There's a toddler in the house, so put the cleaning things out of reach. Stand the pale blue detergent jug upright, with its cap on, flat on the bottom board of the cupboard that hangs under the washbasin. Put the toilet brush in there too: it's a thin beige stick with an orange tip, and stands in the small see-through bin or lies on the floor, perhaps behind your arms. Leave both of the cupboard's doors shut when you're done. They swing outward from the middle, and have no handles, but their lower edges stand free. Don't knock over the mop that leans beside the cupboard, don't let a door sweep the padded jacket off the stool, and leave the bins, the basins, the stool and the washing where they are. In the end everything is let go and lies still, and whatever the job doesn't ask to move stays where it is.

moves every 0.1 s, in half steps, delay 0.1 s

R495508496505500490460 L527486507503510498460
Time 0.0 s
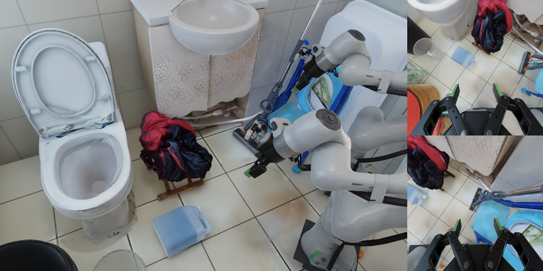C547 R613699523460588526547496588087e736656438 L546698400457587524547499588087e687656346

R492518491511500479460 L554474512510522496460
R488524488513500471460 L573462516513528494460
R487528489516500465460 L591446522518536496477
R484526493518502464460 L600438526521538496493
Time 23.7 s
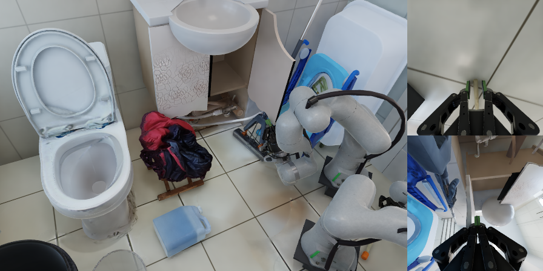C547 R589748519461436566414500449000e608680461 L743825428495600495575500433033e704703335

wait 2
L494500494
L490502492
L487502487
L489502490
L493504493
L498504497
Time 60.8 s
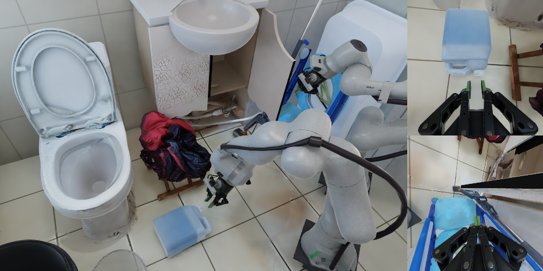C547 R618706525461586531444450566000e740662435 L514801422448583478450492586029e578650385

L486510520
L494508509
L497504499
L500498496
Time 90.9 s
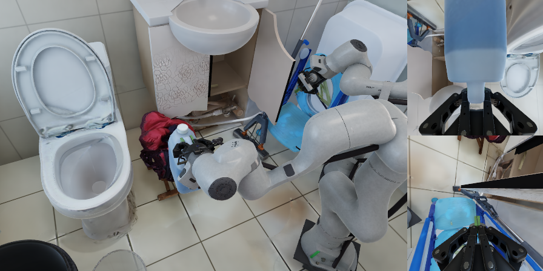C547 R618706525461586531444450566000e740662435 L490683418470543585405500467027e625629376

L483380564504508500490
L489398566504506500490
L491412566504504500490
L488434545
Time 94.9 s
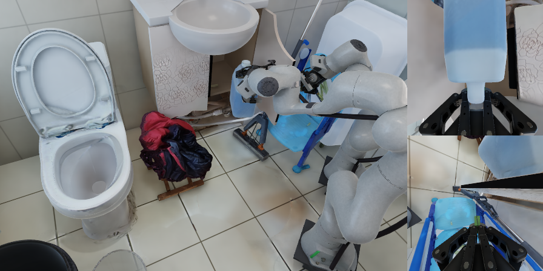C547 R618706525461586531444450566000e740662435 L554679522494542591400501493027e641631387

L494436501509482504490
L490436499509482504490
L487434498509482504490
L485434498509482504490
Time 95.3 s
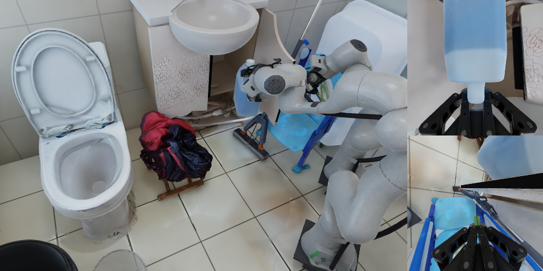C547 R618706525461586531444450566000e740662435 L559679525494543590400501492027e644631387

L484432496509482504490
L484432496511482503490
L484432496511482503490
L480432494511482503490
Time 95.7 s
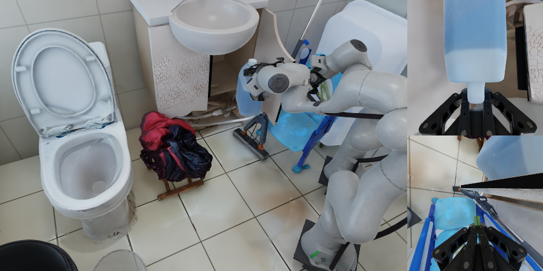C547 R618706525461586531444450566000e740662435 L561679526493543590400501492027e645631387

L474432492509484504490
L469432488510484505490
L466432486510484505490
L463432485510484505490
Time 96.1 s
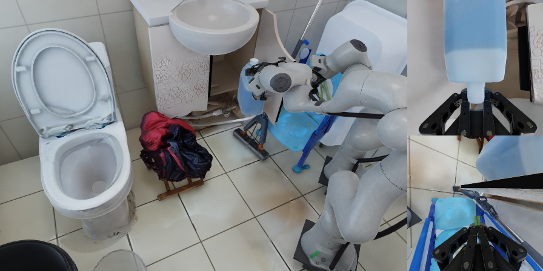C547 R618706525461586531444450566000e740662435 L563679527493543590400502491027e646631387

L464432487510484505490
L469434488509486504490
L480446494508492502490
L490466499505496501490
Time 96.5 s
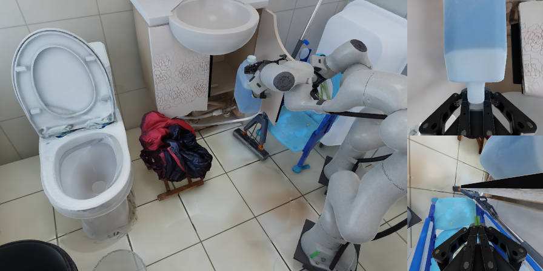C547 R618706525461586531444450566000e740662435 L559673525486540590401500485027e647632386

L498490504
L500508504
L499514503
L497514502
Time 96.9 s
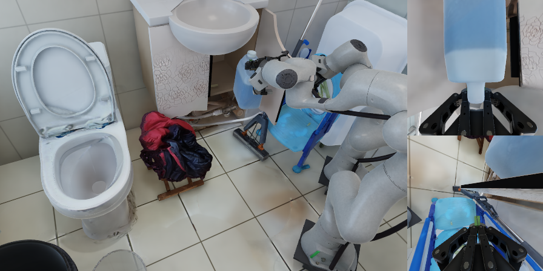C547 R618706525461586531444450566000e740662435 L559669525485538591401500484027e648632385

L497514502
L497514502
L497510502
L498506504
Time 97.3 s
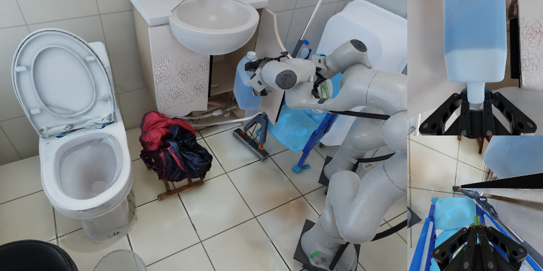C547 R618706525461586531444450566000e740662435 L559670525485539591401501484027e648632385

hold
hold
L499496503
L499494503
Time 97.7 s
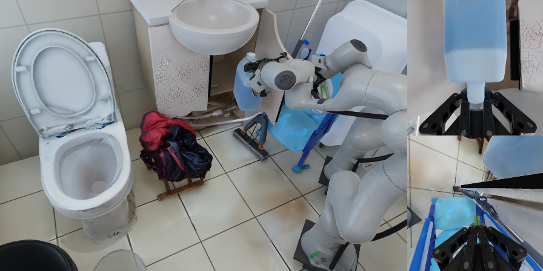C547 R618706525461586531444450566000e740662435 L559671525485539591401501484027e647632385

L498494501
L498494501
L498494501
L498496501
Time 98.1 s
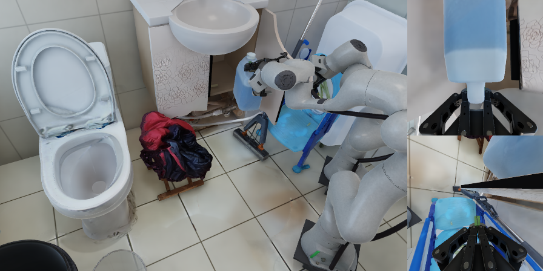C547 R618706525461586531444450566000e740662435 L559671525485539591401500484027e647632385

hold
hold
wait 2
L486506520
L477510542
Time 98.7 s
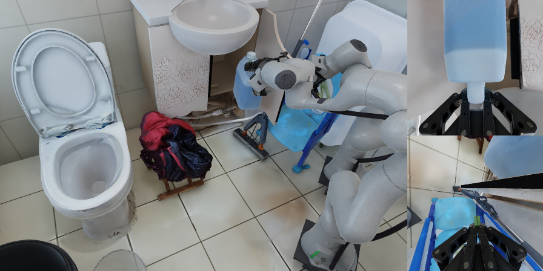C547 R618706525461586531444450566000e740662435 L559670526485539591401500484027e646631386

L468516562
L461518578
L455514588501500497490
L453510592
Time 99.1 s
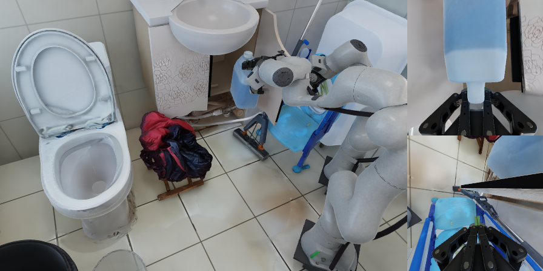C547 R618706525461586531444450566000e740662435 L555673532483540590402498482027e637631388

L456504600505496497490
L461500606507494496490
L471498614507492496490
L484498620507492496490
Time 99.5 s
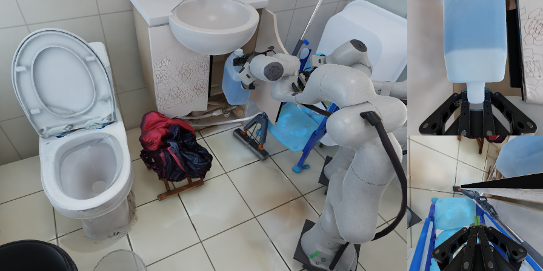C547 R618706525461586531444450566000e740662435 L545675542478540589403498477027e616634393

L495498622505494497490
L503496620504494500490
L509492619504494502490
L510490616505492504490
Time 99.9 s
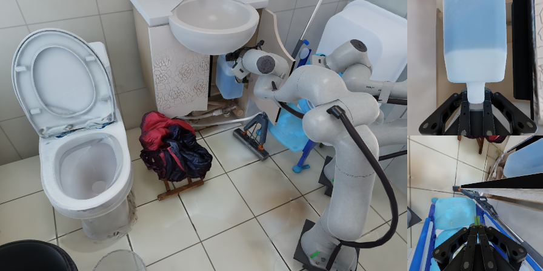C547 R618706525461586531444450566000e740662435 L537677556473540588404501471027e605641404

L507490615503492505490
L508492610503494505490
L515494594503498505490
L516498584502498503490
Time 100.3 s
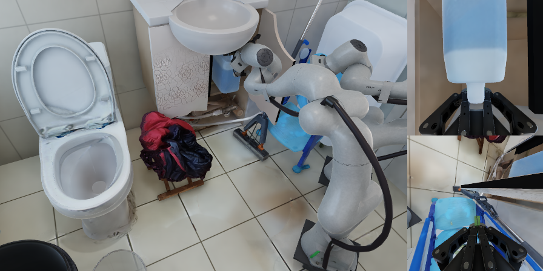C547 R618706525461586531444450566000e740662435 L533677569467539586407502464027e607648417

L516500572
L514502562500500504490
L517500555
L520500544
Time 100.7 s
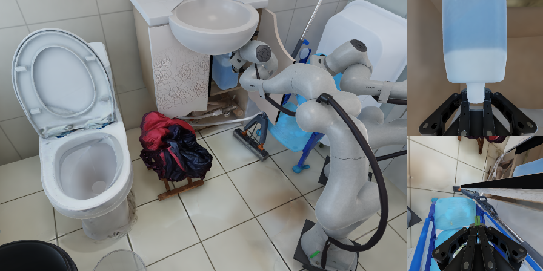C547 R618706525461586531444450566000e740662435 L531677577465538586408502462027e608654425

L524506535e519524531
L525512529498502504490e520518525
L527514526
L529518524
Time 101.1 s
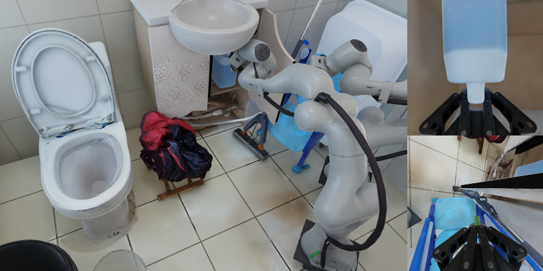C547 R618706525461586531444450566000e740662435 L530678580464538585408501461027e608657429

L528520523
L524518520
L525514518
L526514515
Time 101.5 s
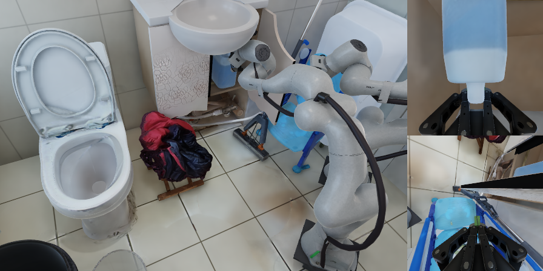C547 R618706525461586531444450566000e740662435 L530679581464538585408500461027e608659430

L526514515
L524514513
L524514513
L524514513
L522514510
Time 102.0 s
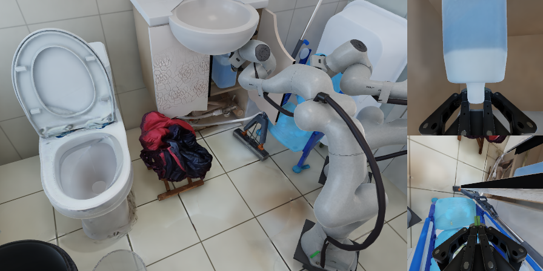C547 R618706525461586531444450566000e740662435 L531679582464537586408500461027e609659431

L516514507
L508514502
L502514499
L499514498
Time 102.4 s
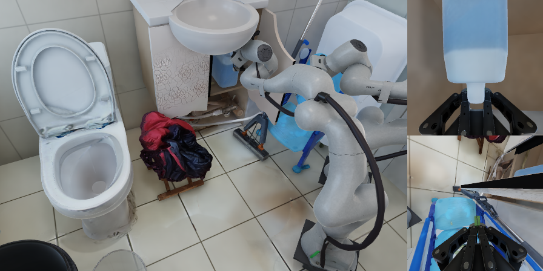C547 R618706525461586531444450566000e740662435 L533679583465536586407500462027e609659431

L499514498
L499514498
L499514498
L499514498
L499514498
L499514498
L499514498
L499514498
L499512498497500499532
L499508498497500499532
L499506498497500499532
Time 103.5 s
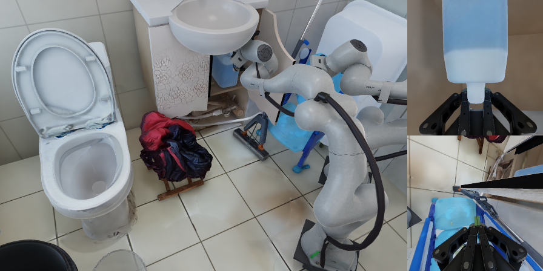C547 R618706525461586531444450566000e740662435 L533679583465536586407500462032e609659431

L499504498497500499523
L499504498497500499510
L501504497
L506496482
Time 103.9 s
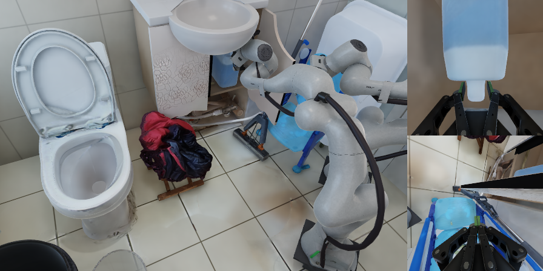C547 R618706525461586531444450566000e740662435 L533678583465536586407500462059e609659431

L511486465
L521482443
L529486421
L542498400493500497500
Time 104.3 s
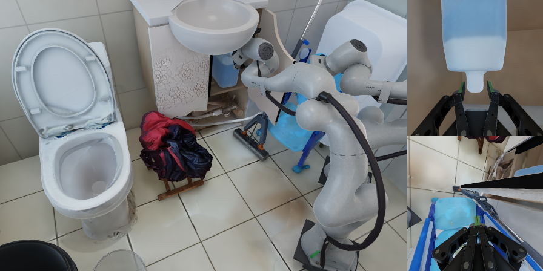C547 R618706525461586531444450566000e740662435 L534674581464534587408500462059e610657429

L551508387492502495500
L543518401491502496500
L544522396490502495500e528426408
L541524391490502495500
